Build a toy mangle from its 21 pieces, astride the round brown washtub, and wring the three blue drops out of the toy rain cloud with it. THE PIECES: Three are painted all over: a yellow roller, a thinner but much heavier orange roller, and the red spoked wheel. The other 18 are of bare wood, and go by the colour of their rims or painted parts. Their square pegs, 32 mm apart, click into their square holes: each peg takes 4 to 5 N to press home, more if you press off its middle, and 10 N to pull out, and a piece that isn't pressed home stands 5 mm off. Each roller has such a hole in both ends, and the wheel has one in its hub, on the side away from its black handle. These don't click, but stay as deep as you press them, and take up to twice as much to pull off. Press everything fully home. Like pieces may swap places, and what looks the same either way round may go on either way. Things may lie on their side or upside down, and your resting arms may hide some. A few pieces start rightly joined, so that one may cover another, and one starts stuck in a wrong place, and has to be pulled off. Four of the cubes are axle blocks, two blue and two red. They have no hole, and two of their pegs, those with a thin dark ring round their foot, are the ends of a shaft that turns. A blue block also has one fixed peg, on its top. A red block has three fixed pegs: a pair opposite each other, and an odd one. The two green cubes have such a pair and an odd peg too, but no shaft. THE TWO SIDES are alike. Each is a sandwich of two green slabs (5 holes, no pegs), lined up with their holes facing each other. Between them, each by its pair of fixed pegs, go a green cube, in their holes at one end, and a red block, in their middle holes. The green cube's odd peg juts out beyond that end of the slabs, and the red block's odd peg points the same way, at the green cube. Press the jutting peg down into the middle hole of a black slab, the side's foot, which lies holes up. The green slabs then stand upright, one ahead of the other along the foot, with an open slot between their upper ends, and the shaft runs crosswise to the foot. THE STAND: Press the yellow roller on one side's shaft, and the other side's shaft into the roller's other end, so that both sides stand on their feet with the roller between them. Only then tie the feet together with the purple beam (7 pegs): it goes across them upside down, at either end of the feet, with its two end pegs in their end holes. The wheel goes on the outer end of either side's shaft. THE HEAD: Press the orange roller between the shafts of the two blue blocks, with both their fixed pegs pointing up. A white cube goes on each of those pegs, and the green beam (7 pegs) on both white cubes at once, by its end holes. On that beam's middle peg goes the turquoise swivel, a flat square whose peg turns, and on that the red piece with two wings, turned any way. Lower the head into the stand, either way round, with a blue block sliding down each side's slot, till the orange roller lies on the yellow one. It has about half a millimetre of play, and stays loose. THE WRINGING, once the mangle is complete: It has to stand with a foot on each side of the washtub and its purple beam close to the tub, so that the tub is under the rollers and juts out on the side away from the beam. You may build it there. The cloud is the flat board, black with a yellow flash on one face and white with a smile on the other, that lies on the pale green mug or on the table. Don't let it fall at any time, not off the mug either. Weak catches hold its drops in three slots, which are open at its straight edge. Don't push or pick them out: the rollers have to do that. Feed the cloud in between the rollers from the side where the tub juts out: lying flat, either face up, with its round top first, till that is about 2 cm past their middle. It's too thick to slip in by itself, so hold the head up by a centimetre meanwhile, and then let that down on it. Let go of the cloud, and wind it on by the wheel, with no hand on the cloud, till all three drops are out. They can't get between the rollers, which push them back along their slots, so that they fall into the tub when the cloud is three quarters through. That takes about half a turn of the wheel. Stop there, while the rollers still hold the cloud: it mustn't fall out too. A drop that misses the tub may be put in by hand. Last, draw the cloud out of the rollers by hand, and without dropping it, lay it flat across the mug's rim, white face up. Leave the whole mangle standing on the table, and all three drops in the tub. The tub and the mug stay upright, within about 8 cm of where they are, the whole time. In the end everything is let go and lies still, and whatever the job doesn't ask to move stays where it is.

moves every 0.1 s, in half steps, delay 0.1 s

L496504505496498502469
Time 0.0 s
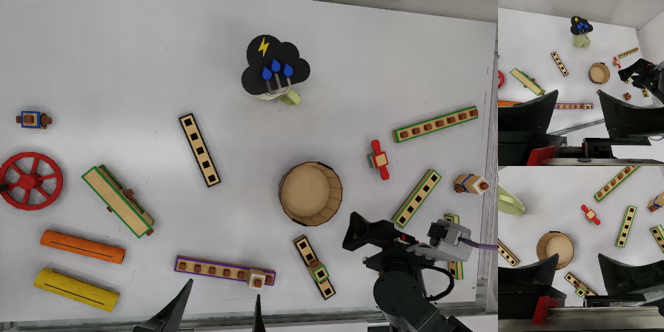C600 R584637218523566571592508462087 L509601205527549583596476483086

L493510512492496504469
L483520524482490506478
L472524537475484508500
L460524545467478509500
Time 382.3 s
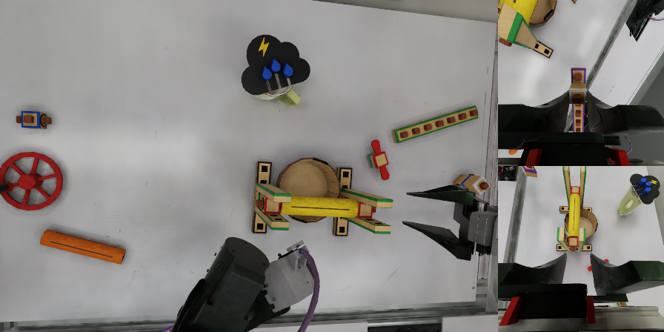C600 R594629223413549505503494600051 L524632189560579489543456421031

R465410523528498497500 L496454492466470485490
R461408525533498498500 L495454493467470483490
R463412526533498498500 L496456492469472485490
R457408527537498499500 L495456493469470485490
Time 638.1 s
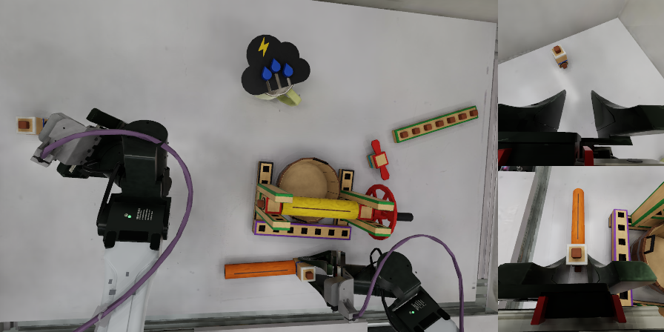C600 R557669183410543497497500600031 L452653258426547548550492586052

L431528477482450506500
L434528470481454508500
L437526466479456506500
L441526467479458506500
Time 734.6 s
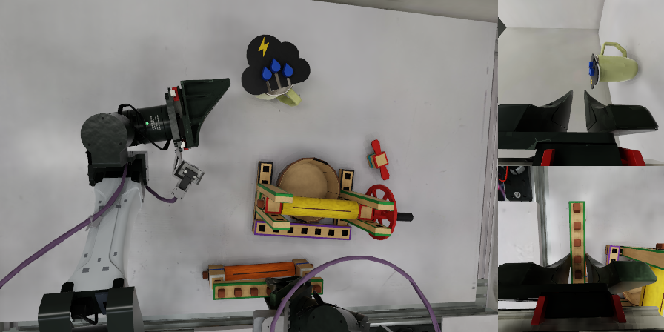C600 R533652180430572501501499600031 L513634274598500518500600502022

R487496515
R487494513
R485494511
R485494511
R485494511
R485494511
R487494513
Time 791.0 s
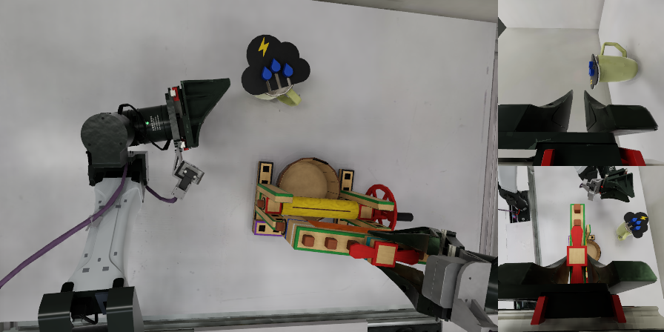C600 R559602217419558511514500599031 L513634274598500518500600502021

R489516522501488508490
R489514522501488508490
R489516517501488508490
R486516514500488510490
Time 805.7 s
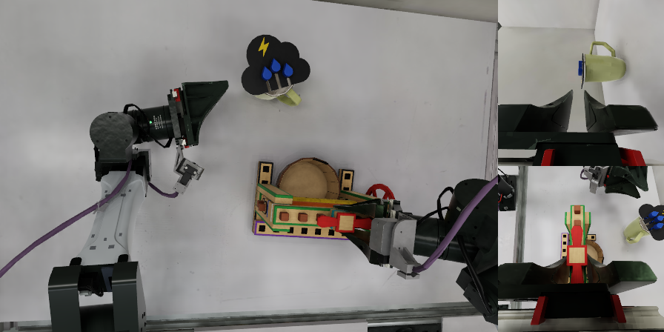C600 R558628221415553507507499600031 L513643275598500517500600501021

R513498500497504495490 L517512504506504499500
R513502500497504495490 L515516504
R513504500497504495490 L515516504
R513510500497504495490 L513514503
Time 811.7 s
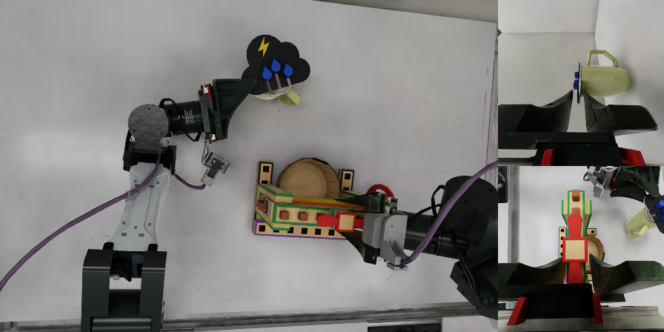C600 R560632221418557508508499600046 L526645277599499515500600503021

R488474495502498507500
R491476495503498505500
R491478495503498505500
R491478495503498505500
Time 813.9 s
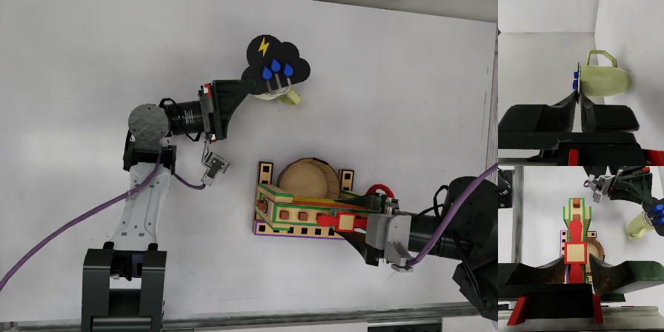C600 R559631221417555507509500600046 L526645277599500515500600503005

R496484499
R499490502
R497494503
R497498503
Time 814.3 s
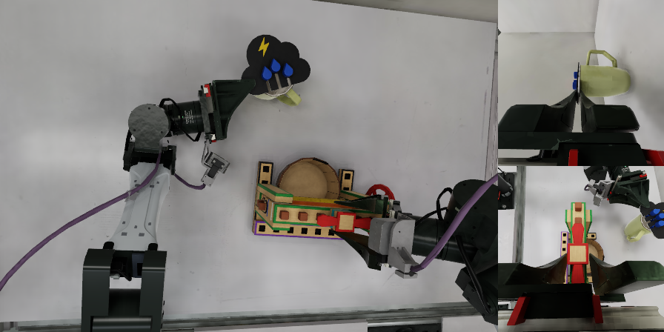C600 R559629221416554507508499600046 L526645277599500515500600503006

R497498503
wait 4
R499496502 L498496499
R496496499 L498492499
R493494499 L498486499
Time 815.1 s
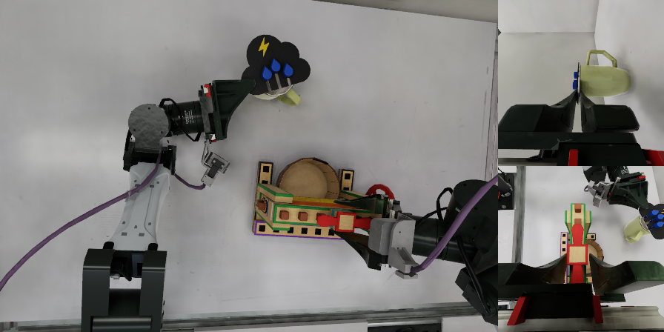C600 R558628221416553508508498600046 L526645277599500515500600503006

R493494499 L497482497
R496496499 L497474497
L497468497
L497466497
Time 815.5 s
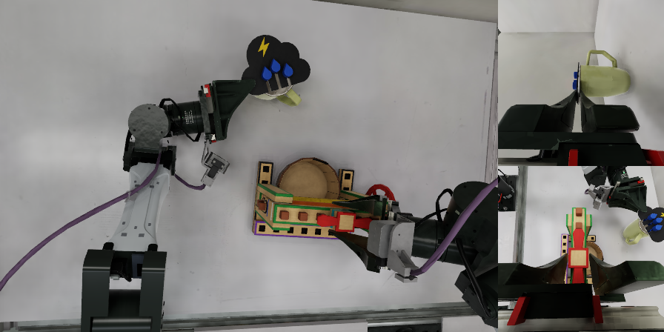C600 R557627221415553507507498600046 L526645277599500515500600503006

R502502501 L495462496
R502504501 L495458496
R502502501 L495458496506500499495
R502502501501502498474 L496456499508500499495
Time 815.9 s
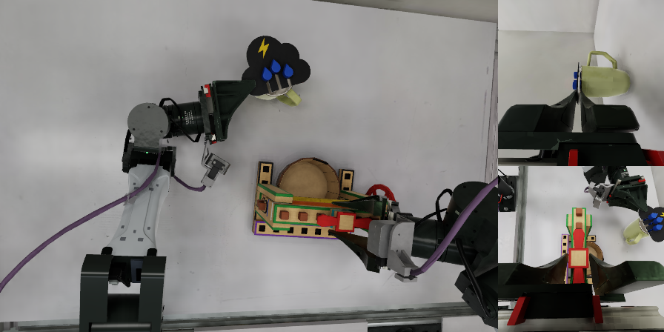C600 R557627221415553507507498600046 L526644277599500515500600500006

R503502503501500498474 L496458499508500499495
R503504503501500498481 L496464499506500499495
R503504500500500497489 L496464499506500499495
R503504500500500497489 L496464499507500501495
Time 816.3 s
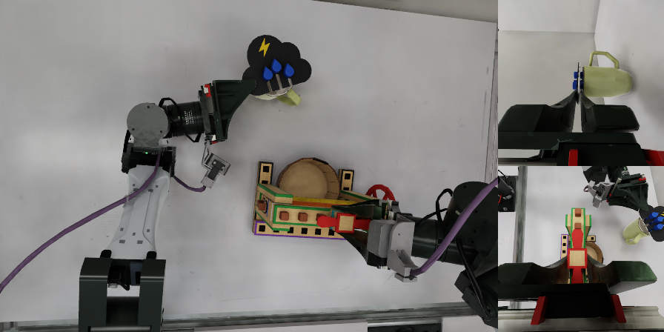C600 R557627221415553508508498600031 L526643276599500515500600500006

R503504500498500499489 L496464499508500499495
R503504500 L496466499508500499495
R503504500 L496466499508500499495
R503504500 L496466499508500499495
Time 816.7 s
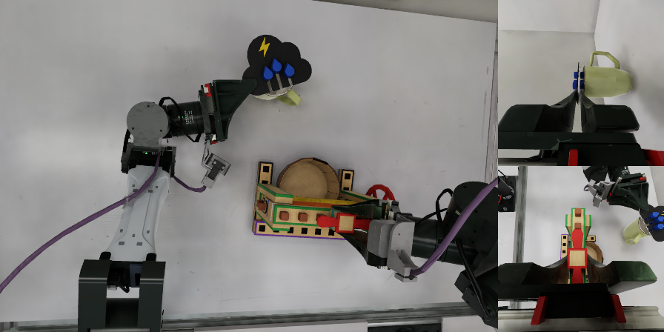C600 R557627221415553508508498600031 L526643277599501515499600500006

R503504500 L496468499508500499495
R503504500 L496468499508500499495
R503504500 L496468499508500499495
R503504500 L496466499508500499495
R503504500 L496468499508500499495
R503504500 L496468499508500499495
L496472499508500499495
L496474499507500498495
L496474499506500499495
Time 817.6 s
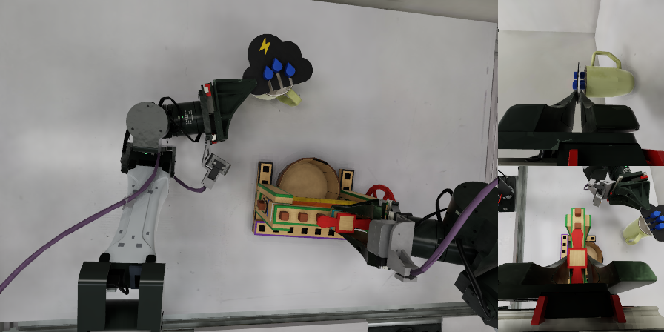C600 R557627221415553508508498600031 L526642276599500515499600501006

L496476499506500499495
L496476499
L496478499
L496478499
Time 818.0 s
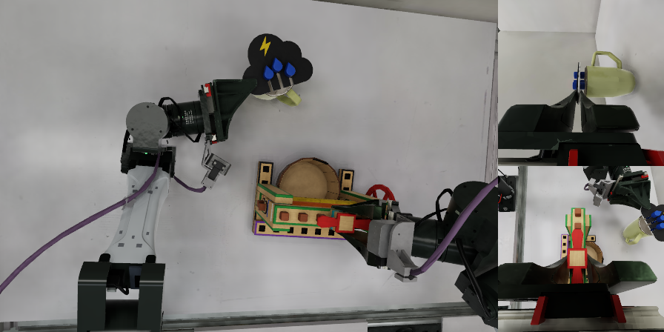C600 R557627221415553507507498600031 L526642276599500515500600501006

L496478499
L496478499
L496478499
L496480499
L496486499
L496494499
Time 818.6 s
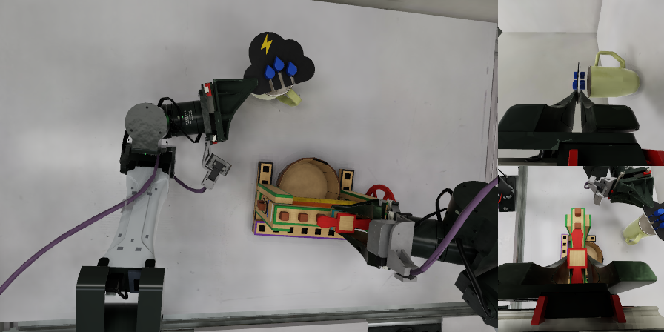C600 R557627221415553507507498600031 L526639276599500515500600503006

L494502501
L496502502
L496502502
L496500502
L496500502
L496500502
L496502502
L496502502
L496502502
L496502502
R501498498 L492490494
R501492498 L489480485
R501488498 L487464474491502498495
R501484498 L487450469483502496495
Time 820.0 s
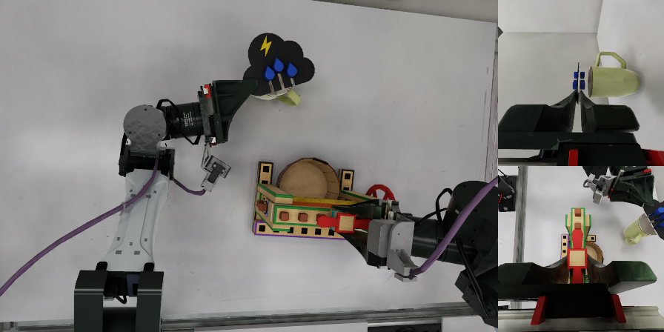C600 R557627221416553507507498600031 L525638275599500516500600502006

R501480498 L491448464467504493495
R501478498 L492454462452504492495
R501474498 L495466462444504490495
R500474500 L496474463438504491495
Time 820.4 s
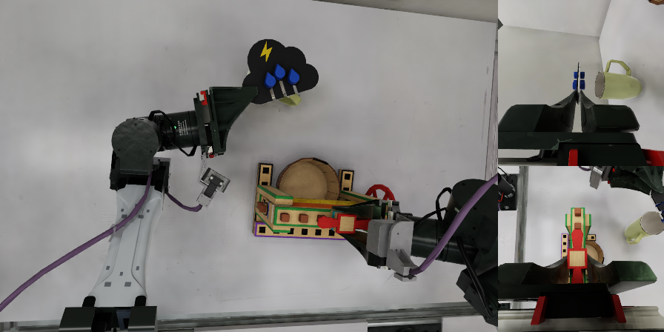C600 R557627220416554506506499600031 L524629270599499515503599490006

R499474502505502504490 L499482466435504491495
R497474503505502504490 L504484467434504492495
R497474503506502505490 L507488469432504491495
R497474503506502505490 L508494471430504491495
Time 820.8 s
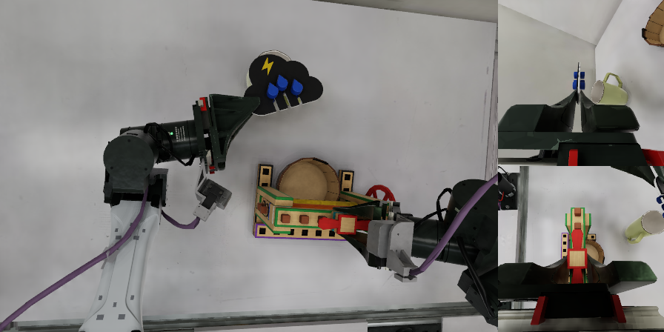C600 R558627220417555505506500600031 L524623265599498514507593465006

R497474503506502505490 L513500472430506491495
R497474503505502504490 L517506473427506492495
R497474503506502505490 L523506472427506492495
R497474503505502504490 L527506473428506493495
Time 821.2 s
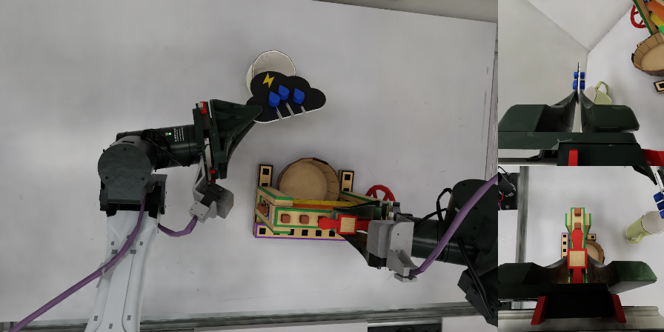C600 R558627220417555505506500600031 L524621262599498513510579440006

R497474503505502504490 L530506473430506491495
R497474503506502505490 L533506475431506493495
R497474503506502505490 L534506481431506493495
R497474503505502504490 L534506487431504493495
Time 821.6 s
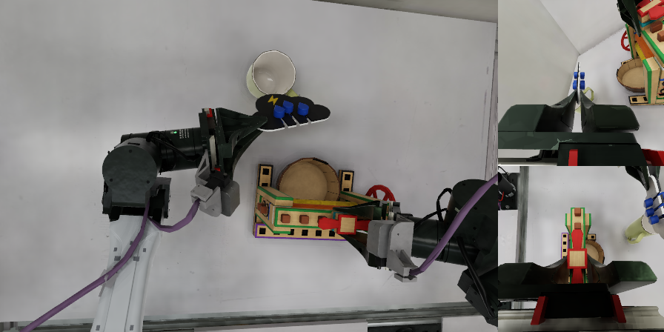C600 R558627220417555505506500600031 L527621258599498511510557419006

R497474503505502504490 L535502492434504492495
R497474503505502504490 L537498496437502492495
R497474503506502505490 L537502502437502492495
R497474503506502505490 L537514505434500492495
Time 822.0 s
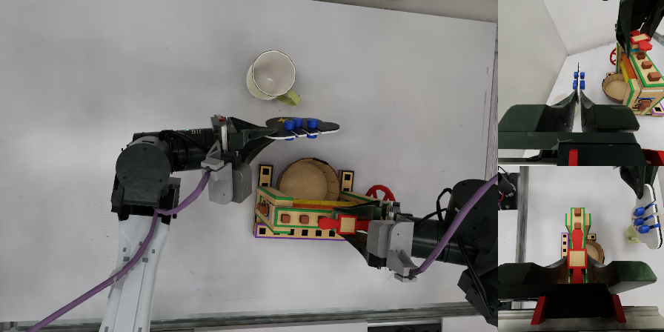C600 R558627220417555505506500600031 L531621255600498508509531405006

R497476503505502504490 L538522510433500494495
R497474503505502504490 L538534513430500494495
R497474503505502504490 L539542516430500494495
R497474503506502505490 L540544515430500494495
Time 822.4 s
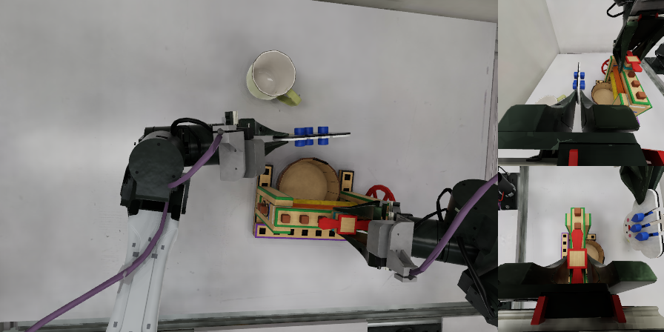C600 R558627220417555505506500600031 L535620254600497507507504400006

R497476503506502505490 L540542515430500494495
R497476503506502505490 L540538515431500495495
R497476503505502504490 L537534515434500495495
R497476503505502504490 L537536515434500495495
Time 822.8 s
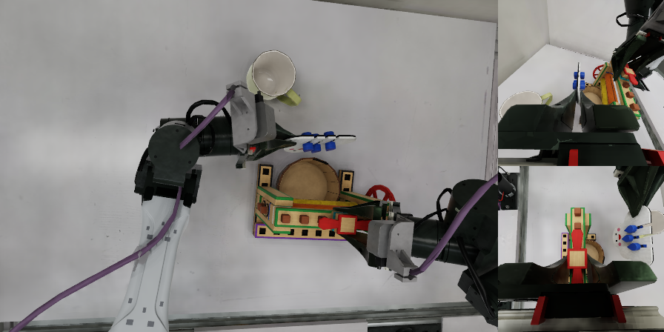C600 R558627220417555505506500600031 L540624254600497506505474404006

R497476503506502505490 L537540515434500495495
R497476503506502505490 L537542515434500495495
R497476503506502505490 L534542512434500495495
R497476503505502504490 L532538511437500495495
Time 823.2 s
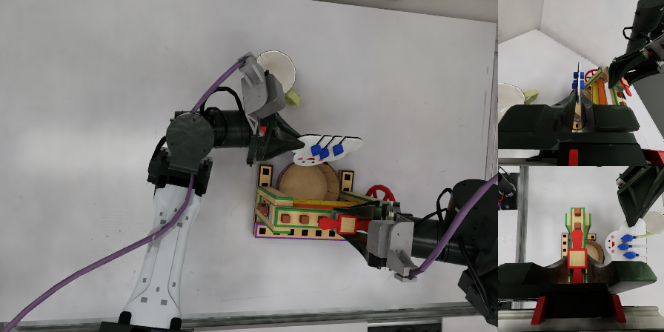C600 R558627220417555505506500600031 L544628254600498505503446416006

R497476503506502505490 L531534510440500495495
R497476503506502505490 L530534511440500495495
R497476503505502504490 L528532507441502496495
R497476503505502504490 L526532506445502494495
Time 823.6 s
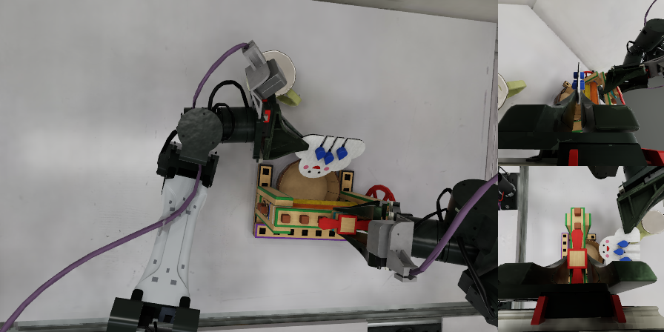C600 R558627220417555505506500600031 L547632254600498505501423436006

R497476503506502505490 L522526505457500496495
R497476503506502505490 L520526504460500495495
R497476503505502504490 L517524504460500495495
R497476503506502505490 L516524505467500496495
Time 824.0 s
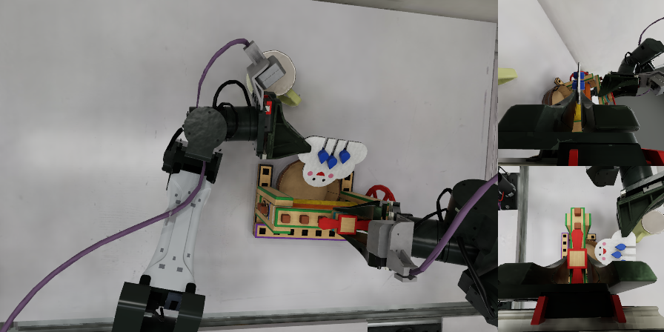C600 R558627220417555505506500600031 L549634253600498504500410456006

R497476503506502505490 L515528504471500497495
R497476503506502505490 L516526503474500497495
R497476503505502504490 L513522503481500498495
R497476503506502505490 L513524503487500497495
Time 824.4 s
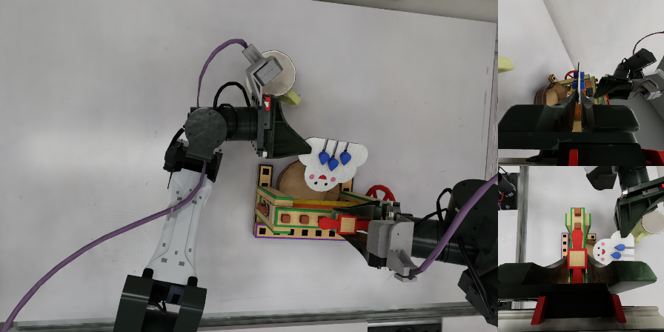C600 R558627220417555505506500600031 L549634253600498504499405470006

R497476503505502504490 L512526505491500498495
R497476503505502504490 L515528504
R497476503505502504490 L513528506
R497476503506502505490 L513526506
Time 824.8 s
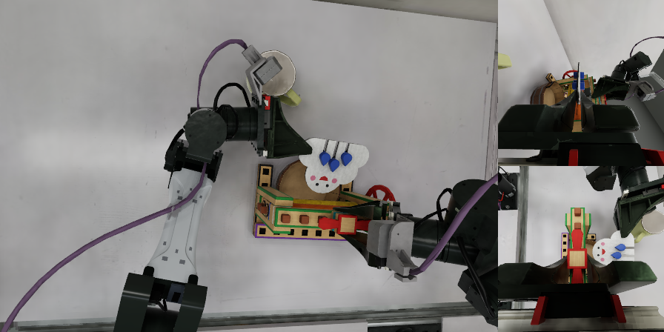C600 R558627220417555505506500600031 L549634253600497503498403474006

R497476503506502505490 L513526506
R497476503506502505490 L513526506
R497476503506500505490 L513526506
R497476503506500505490 L513526506
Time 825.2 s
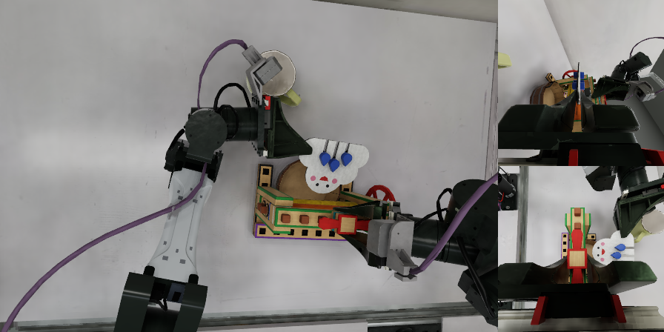C600 R558627220417555506507500600031 L549635253600497503498403475006

R497476503506500505490 L511522506
R497476503506500505490 L505510507
R497476503506500505490 L503494505
R497476503506500505490 L502488504
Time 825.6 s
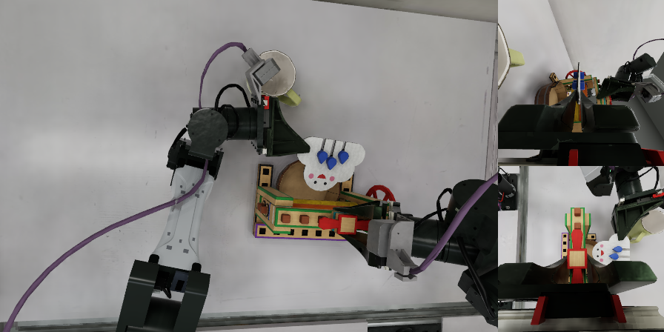C600 R558627220417555506507500600031 L550639253600497504498403476006

R497476503506500505490 L502490501
R497478503506500505490 L500494500
R497482503505500504490 L500494500
R496488505 L499494502
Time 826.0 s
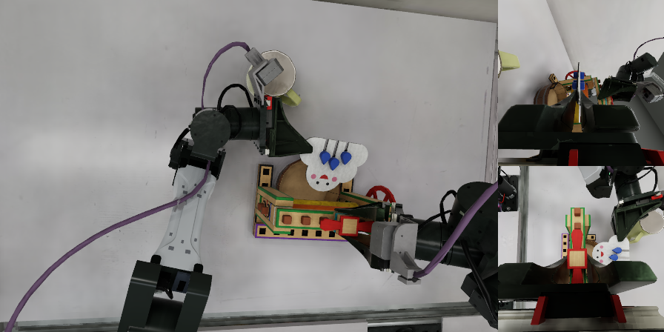C600 R558626220416554507508500600031 L551638253600497503498403475006

R495492506 L499494502
R496494505 L499494502
R496494505 L499494502
R496494505 L499494502
R496494505 L499494502
R496494505 L499496502
R496494505 L499496502
R496496505 L499496502
R496496505 L500496500
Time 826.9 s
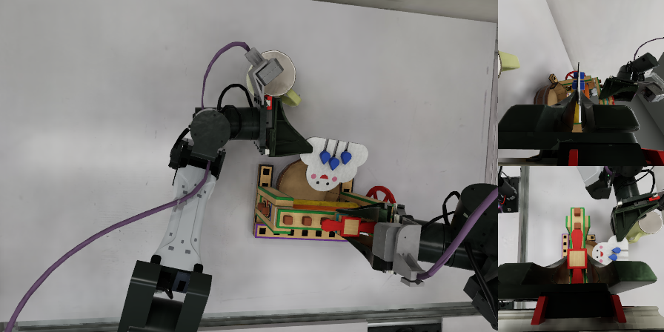C600 R558625220416554507508500600031 L551638253600497503498403475006

R496496505 L499496502
R496496505 L500496500
R496498505 L500496500
R496498505
R496498505
R496498505
R496498505
R496498505
R496498505 L500496497500498500495
R496498505 L499496494500496500495
R496498505 L499498486498492499495
R496500505 L498500477498490499495
R497500503 L497500466497492497495
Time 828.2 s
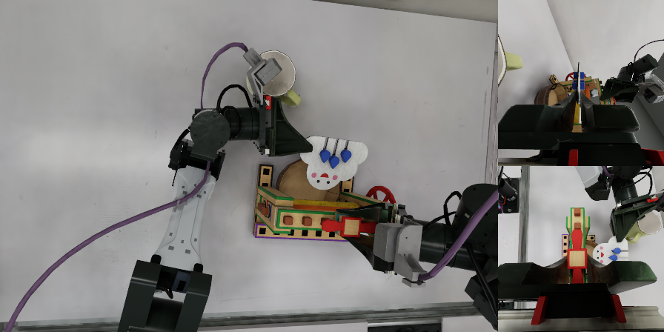C600 R558624220416554507508499600031 L551640253600497506498403477006

R497500503 L496494463498496499495
R497500503 L498488462500498497495
R497502503 L497490459498500499495
R497502503 L499494458496500499495
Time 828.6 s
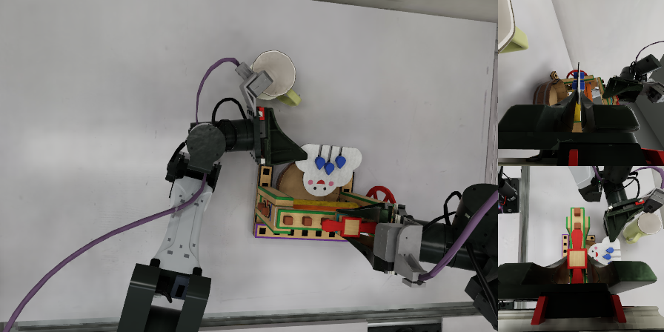C600 R558624220416554507508499600031 L550642249600497510499402481006

R497500503 L500496456493500499495
R497500503 L499498458490500500495
R497502503 L498498462490502500495
R497502503 L498494467493502499495
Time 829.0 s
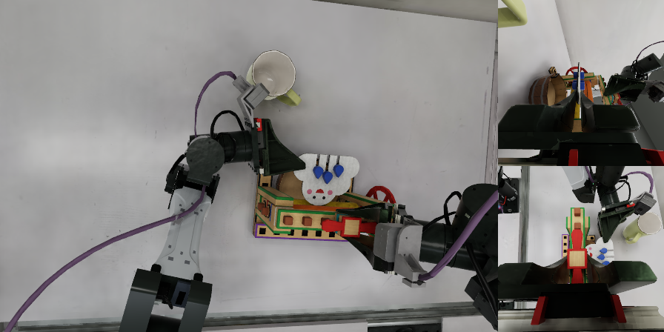C600 R558624220416554507508499600031 L549644245599498512500401486006

R497500503 L499496466492504501495
R497500503 L499500463490506500495
R497502503 L499502463490508500495
R497500503 L501504464489508501495
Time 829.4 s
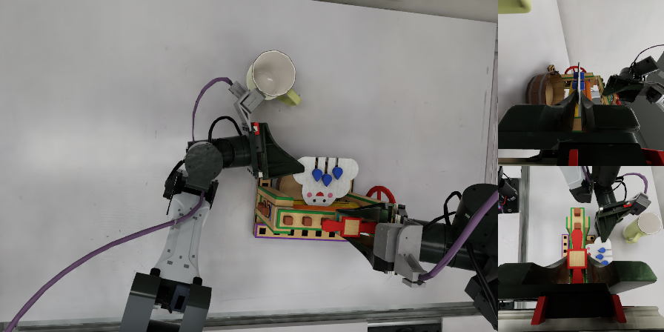C600 R558624220416554507508499600031 L549644244599499513500400491006

R497502503 L501504464489508501495
R497500503 L499504466490506502495
R497500503 L499502466492506501495
R497502503 L500500472494506501495
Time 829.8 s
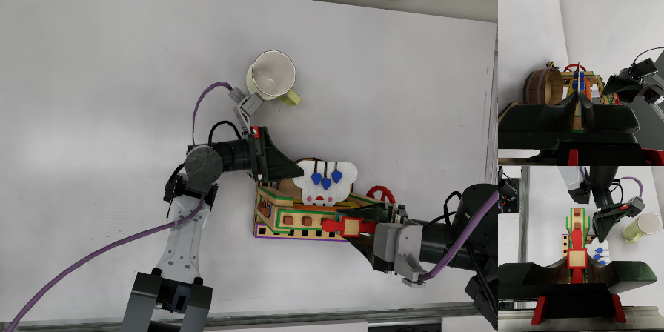C600 R558624220416554507508499600031 L549645242599499513500400497006

R497500503 L500500474496506502495
R497502503 L501498477499506502495
R497500503 L499498479499506502495
R497502503 L499498479499506502495
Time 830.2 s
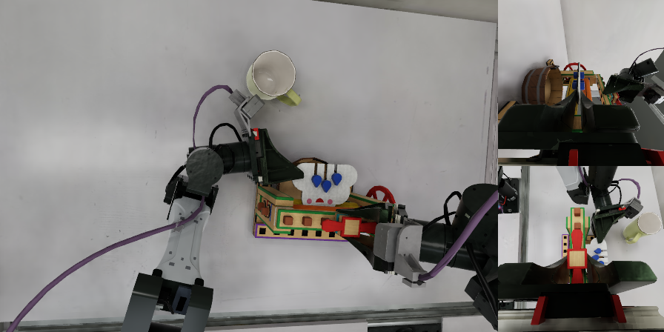C600 R558624220416554507508499600031 L549646241599500513500400499006

R497502503 L499498479499506502495
R497502503 L499498479
R497502503 L499498479
R497502503 L500496482
R497502503 L499496486
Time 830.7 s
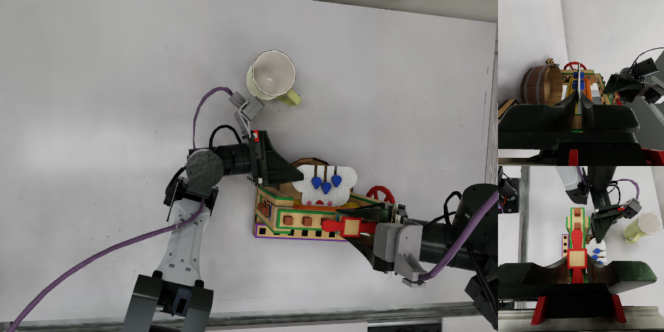C600 R558624220416554507508499600031 L549646240599500512500400500006

R497502503 L498496493
R497502503 L498498496
R497502503 L498500496
R497502503 L498500496
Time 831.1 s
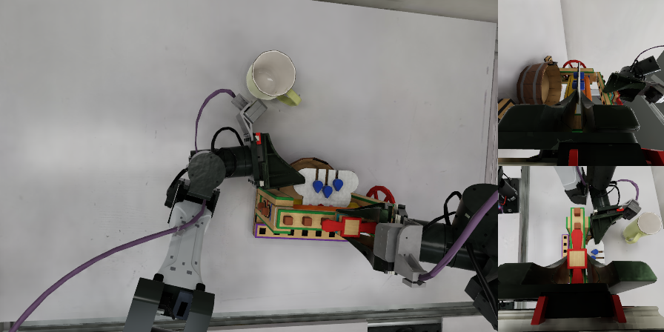C600 R558624220416554507508499600031 L550645238599500511500400500006

R497502503 L498500496
L498500496
R500502503
R500504503
R500502503
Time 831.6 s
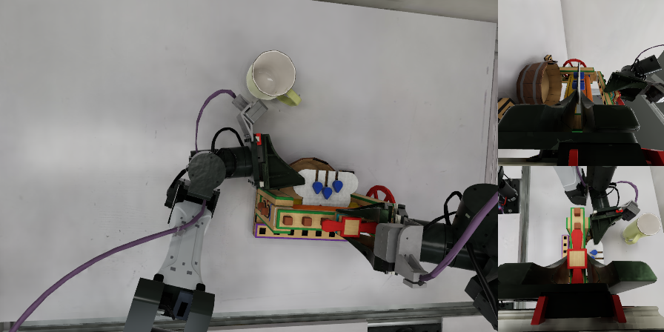C600 R557624220416553507508499600031 L550645238600500510500400500006

hold
R500502503
R500504503
R500504503
R503504503
R507504504 L500502500
R509506502 L500504500
R512506502 L500506500
R512508502 L500506500
R510512500 L500508500
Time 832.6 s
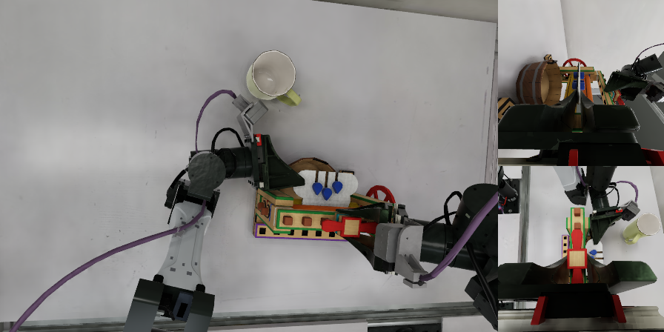C600 R557624220416553507508499600031 L550645237600500509500400499006

R510516500 L500508500
R510518500 L500508500
R510522500 L500506500
R510524500 L500506500
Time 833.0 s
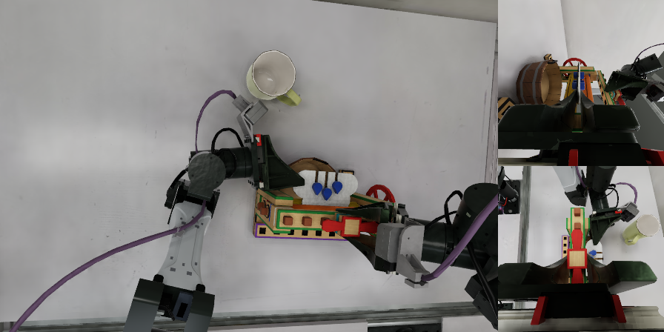C600 R557624220415552507507499600031 L550645237600500509500400499006

R510526500 L499506502
R513528500 L499506502
R513530500 L499506502
R513532500 L500506500
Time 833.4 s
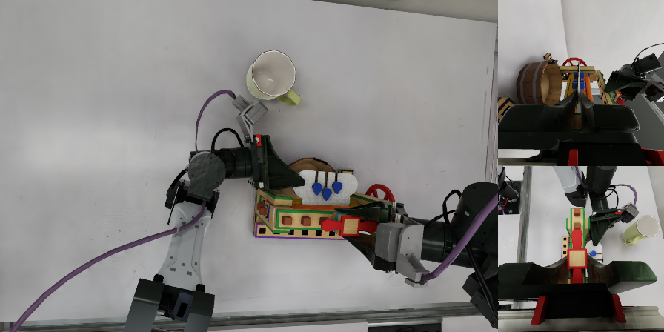C600 R557624220414551506506499600031 L549646237600500509500400500006

R513534500499504494490 L500506500
R514534499501504493490 L499506502
R514532499499504492490 L499506502
R517530498498504490490 L499506502
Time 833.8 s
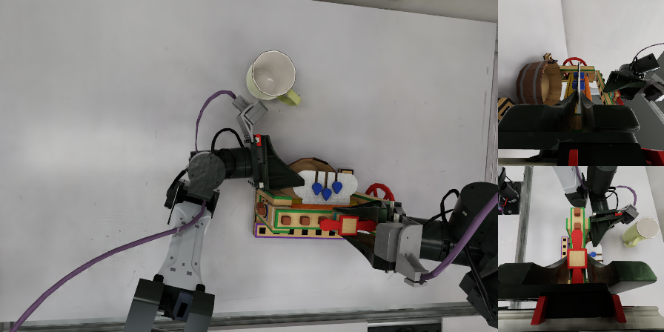C600 R557625220413549506506498600031 L549646237600500509500400500006

R517530498498504490490 L499506502
R517530498498504490490 L500506500
R517530498498504490490 L499506502
R517530498498504490490 L499506502
R517530498498504490490 L499506502
R517530498498504490490 L499506502
R516528500496504489490 L499506502
